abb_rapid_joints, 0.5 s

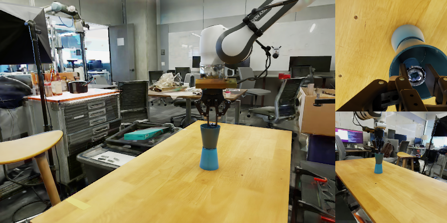R joints -6 3 11 -130 -1 131 76, 515 41 183, -2 -1 -100, 94 33 -3, 27. Camera 246 815 406, 51 -84 -21, -86 -51 -2
MoveAbsJ [-5.9,2.8,10.6,-129.8,-1.4,131.4,75.6], vmax, fine, tool0;
g_MoveTo 26.7;

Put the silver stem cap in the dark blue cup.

MoveAbsJ [-6.0,5.8,10.4,-131.0,-2.0,136.7,76.0], vmax, fine, tool0;
g_MoveTo 0.3;
